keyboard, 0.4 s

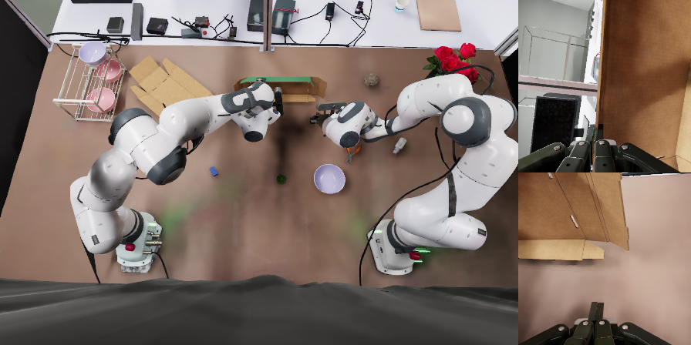R 267 1171 686, -14 70 70, 99 8 12, 1. L 8 1038 782, 11 33 94, 13 93 -35, 4. Camera 1219, -1 95 32, 100 1 0

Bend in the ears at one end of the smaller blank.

L> d1 f8 w1 i7 q1 x4
